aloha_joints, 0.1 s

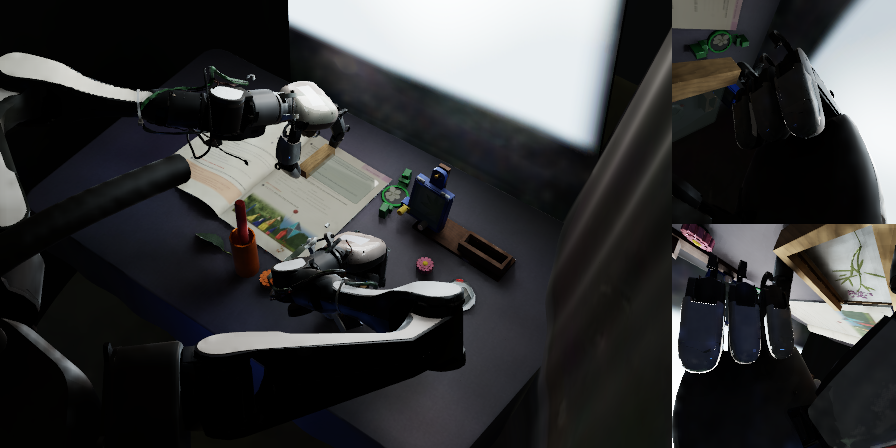R joints -37 -89 54 -93 -76 39, 388 -73 16, 2 26 -97, -99 10 0, 76, tips 18 120 76, 20 18 85, 9 71 10, 26 66 -2, 39 65 -17. L joints 15 -65 63 73 31 -11, 518 102 154, -6 -51 -86, 99 -13 1, 77, tips 35 -115 79, 31 -10 84, 25 -66 19, 40 -65 2, 52 -63 -12. Camera -208 -462 1119, 51 36 -79, 58 -82 0
[0.257, -1.137, 1.099, 1.267, 0.545, -0.192, 0.81, 0.035, -0.115, 0.079, 0.031, -0.010, 0.084, 0.025, -0.066, 0.019, 0.040, -0.065, 0.002, 0.052, -0.063, -0.012, -0.650, -1.559, 0.951, -1.622, -1.324, 0.678, 0.81, 0.018, 0.120, 0.076, 0.020, 0.018, 0.085, 0.009, 0.071, 0.010, 0.026, 0.066, -0.002, 0.039, 0.065, -0.017]

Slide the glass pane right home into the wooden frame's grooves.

[0.257, -1.137, 1.099, 1.267, 0.545, -0.192, 0.35, 0.035, -0.115, 0.079, 0.031, -0.010, 0.084, 0.025, -0.066, 0.019, 0.040, -0.065, 0.002, 0.052, -0.063, -0.012, -0.646, -1.554, 0.944, -1.621, -1.328, 0.676, 0.33, 0.018, 0.120, 0.076, 0.020, 0.018, 0.085, 0.009, 0.071, 0.010, 0.026, 0.066, -0.002, 0.039, 0.065, -0.017]
